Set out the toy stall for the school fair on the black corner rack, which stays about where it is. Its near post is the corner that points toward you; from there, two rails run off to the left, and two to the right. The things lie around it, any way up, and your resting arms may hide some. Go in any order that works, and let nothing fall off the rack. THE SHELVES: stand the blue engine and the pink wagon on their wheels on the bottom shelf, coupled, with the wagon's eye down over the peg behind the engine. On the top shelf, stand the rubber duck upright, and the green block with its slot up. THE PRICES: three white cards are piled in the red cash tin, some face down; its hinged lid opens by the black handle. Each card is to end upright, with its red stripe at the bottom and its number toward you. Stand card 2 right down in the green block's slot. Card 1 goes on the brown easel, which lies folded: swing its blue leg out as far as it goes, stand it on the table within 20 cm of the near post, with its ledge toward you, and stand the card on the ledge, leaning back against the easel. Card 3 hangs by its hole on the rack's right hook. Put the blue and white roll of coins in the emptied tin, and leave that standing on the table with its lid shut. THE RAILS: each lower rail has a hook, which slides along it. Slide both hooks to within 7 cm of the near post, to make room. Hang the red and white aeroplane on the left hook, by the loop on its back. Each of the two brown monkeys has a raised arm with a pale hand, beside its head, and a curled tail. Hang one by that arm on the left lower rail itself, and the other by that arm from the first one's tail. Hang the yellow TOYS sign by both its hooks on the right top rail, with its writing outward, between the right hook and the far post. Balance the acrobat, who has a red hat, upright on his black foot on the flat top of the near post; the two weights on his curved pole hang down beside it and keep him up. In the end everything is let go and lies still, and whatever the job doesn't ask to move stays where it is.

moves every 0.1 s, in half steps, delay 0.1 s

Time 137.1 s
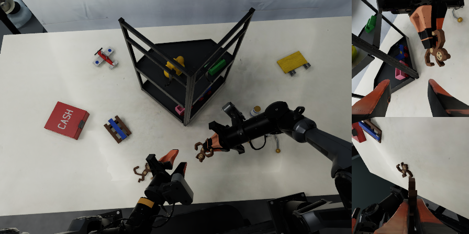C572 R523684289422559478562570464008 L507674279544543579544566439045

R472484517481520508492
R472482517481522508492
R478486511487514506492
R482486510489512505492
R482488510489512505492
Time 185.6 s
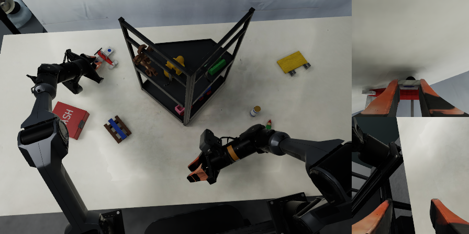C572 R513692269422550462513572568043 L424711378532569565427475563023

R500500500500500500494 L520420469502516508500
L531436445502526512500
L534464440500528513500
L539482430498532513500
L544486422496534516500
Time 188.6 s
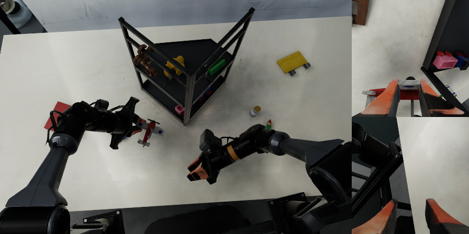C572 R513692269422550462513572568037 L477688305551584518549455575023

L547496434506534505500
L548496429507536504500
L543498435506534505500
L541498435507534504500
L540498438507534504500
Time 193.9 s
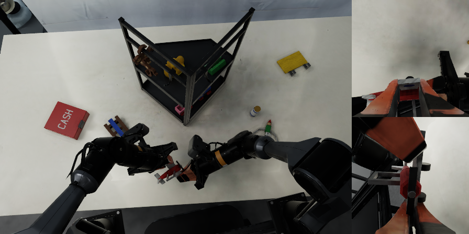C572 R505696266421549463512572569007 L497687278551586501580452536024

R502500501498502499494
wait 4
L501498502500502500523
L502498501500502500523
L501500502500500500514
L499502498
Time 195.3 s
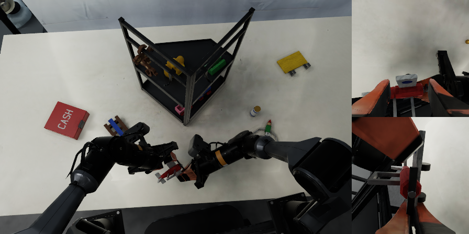C572 R505696266421549463514572567007 L497686279551586502580452535046

L480472496
L475462499
L465448500
L456436499
L466454498
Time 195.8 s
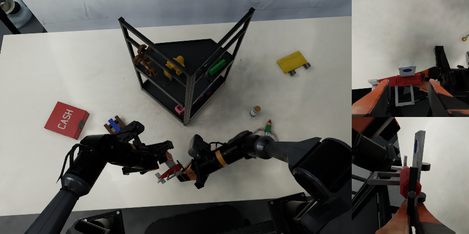C572 R505696266421549463514572568007 L493678278552586501580451536046

L480476498
L491494498
L494498502
L495498504
L495498504
L497498503
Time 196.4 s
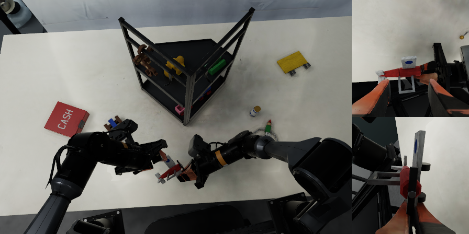C572 R505696266421549463514573567007 L491675277551586500580452535046

L497498503
hold
hold
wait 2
R488482514495514506494 L491482513510490499500
R476464530493530511494 L485464525520480496500
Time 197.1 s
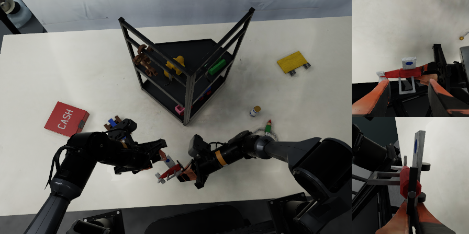C572 R505696266420549464514573567007 L490674278551586502580452535046

R467448543488542516494 L477448534526474496500
R463440551486546517494 L475442541530470495500
R464438553486548517494 L471438544530470495500
R466438554486548517494 L471434544532470495500
R470440555486548517494 L469432543531470493500
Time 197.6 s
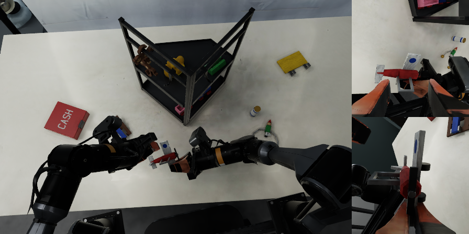C572 R497685275408536487524581554007 L485662285551582528571442539046

R474442558484548517494 L466430541531468493500
R474442560484548517494 L465428542531468493500
R476442559484548517494 L462426541531468493500
R478440559484548517494 L474450531524478495500
R480438560482548518494 L487474519514488498500
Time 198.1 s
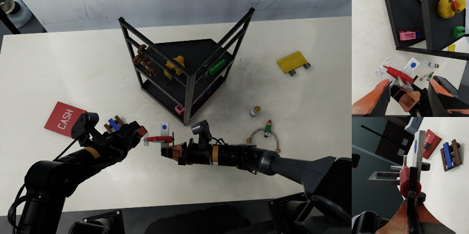C572 R492674285404525515529589536007 L478648291546571553560431540046

R481432562483548520494 L495490512506496498500
R481430562484546522494 L498496507
R485428561484544522494 L500496506
R489430560484544522494 L502498506
R493448540489530514494 L503498503
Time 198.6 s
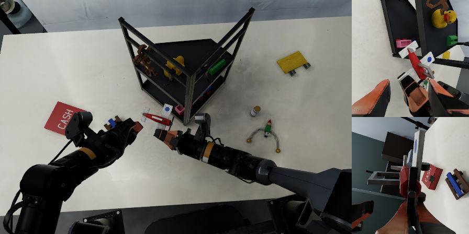C572 R488662297411516543525596516007 L477648292545570555560430540046

R496454537489526512494 L503498503
R497456532489524512494
R497454532489524514494
R496464522493516511494
R498470520494510508494
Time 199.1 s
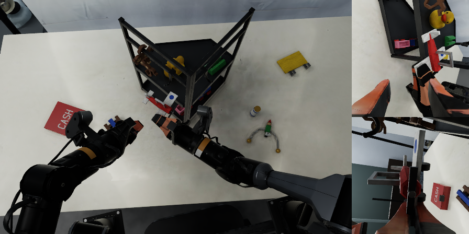C572 R488656304420513558518598503007 L477647293545569556559430539046

R497474518495508506494
R495472518497508505494
R496472516497508505494
R496474516497506505494
R496476514497504505494
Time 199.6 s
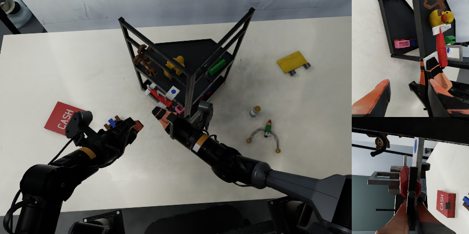C572 R489653308423513563516599499007 L477647293545569556559430539046

R496476514497504505494
R495478512499504504494
R496482507
R495486504
R494488502
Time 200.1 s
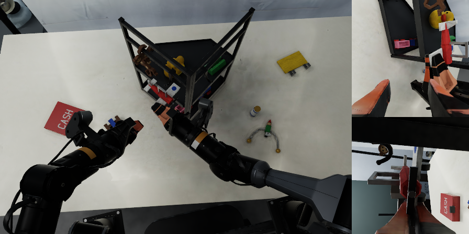C572 R488651310425513565514599497007 L477647293545569556559430539046

R494488500
R494488500
R496492499
R498494499
R498496499
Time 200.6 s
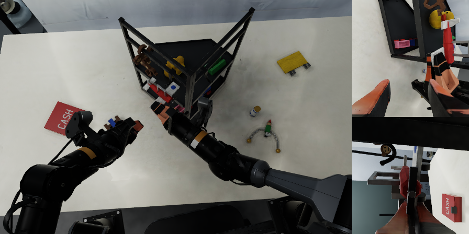C572 R488650310425512565513599497007 L477647293545569556559430539046

hold
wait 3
R501496502
R499496504
R502496506
R505498509
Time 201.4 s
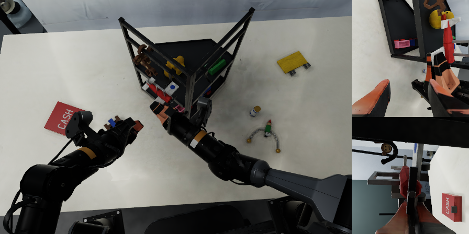C572 R487650310424512564513599497007 L477647293545569556559430539046

R510500514
R514500519
R516502520
R516504518
R512504513
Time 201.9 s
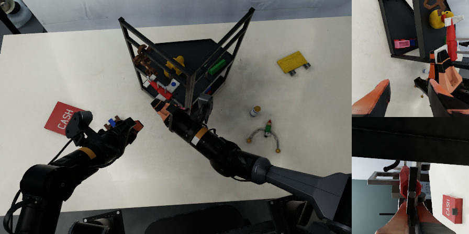C572 R489649312424511564513599498007 L477647293545569556559430539046

R514508512
R517510514
R517514514
R514514512
R511516509
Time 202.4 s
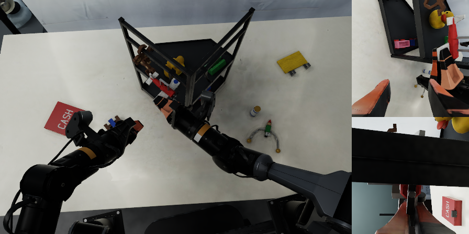C572 R490650314424512564513599498007 L477647293545569556559430539046

R509520508
R509524508
R509528508
R509526508
R507520508
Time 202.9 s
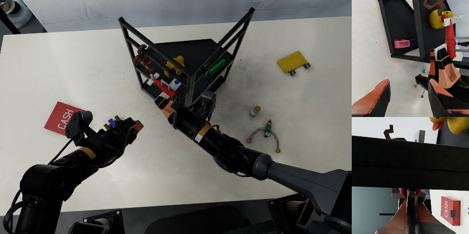C572 R490652314424511564513599498007 L477647293545569556559430539046

R507516508
R507518508
R507518508
R506516507
R506516505
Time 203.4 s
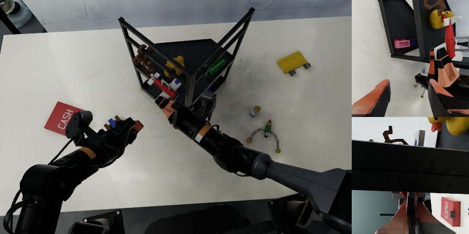C572 R491653315424511564513599498007 L477647293545569556559430539046

R503506503
hold
hold
hold
hold
R500500500500500500520
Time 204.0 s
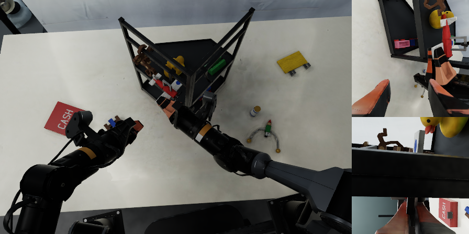C572 R491654315424512564513599497007 L477647293545569556559430539046

R500500500500500500520
R500500500500500500514
hold
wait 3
R508500493
R516498485
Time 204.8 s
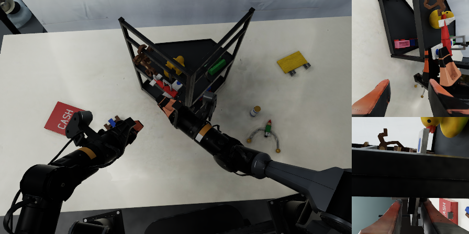C572 R491654315424512564513599497025 L477647293545569556559430539046

R526496475
R529486471
R520484477
R518484478
R518486478
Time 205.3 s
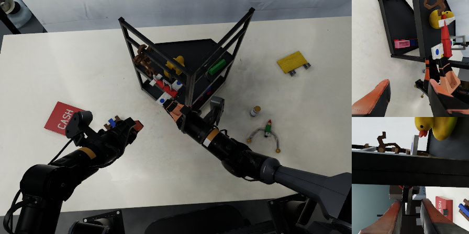C572 R497654312425513564514599497025 L477647293545569556559430539046

R518488478
R515488481
R513488481
R513488481
R513488481
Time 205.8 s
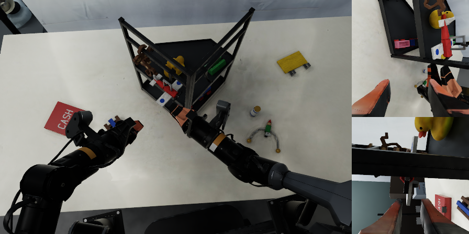C572 R500654308425513564514599497025 L477647293545569556559430539046

R512490484
R507490488
R503490491
R500490494
R500490494
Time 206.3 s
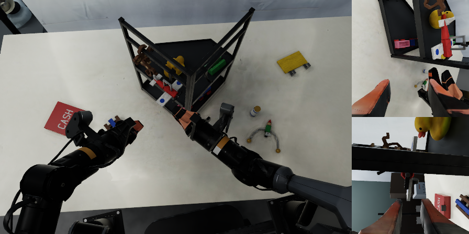C572 R502653307425513564514599497025 L477647293545569556559430539046

R500490494
R500490494
R501492496
hold
hold
hold
